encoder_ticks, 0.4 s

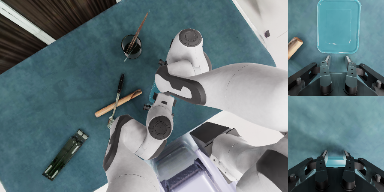R joints 9 17 -6 -142 19 151 -8, 444 -217 24, -11 13 -99, -78 -62 1, 40. L joints -21 18 -17 -148 28 174 -58, 333 -78 22, 10 -13 -99, -78 -62 0, 40. Camera 384 -35 900, 4 -2 -100, -54 -84 0
2151,2238,1981,435,2270,3770,1959,40,1808,2254,1855,360,2370,4031,1385,40

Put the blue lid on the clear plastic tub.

2144,2256,1987,441,2282,3781,1946,40,1785,2272,1880,370,2386,4043,1369,40
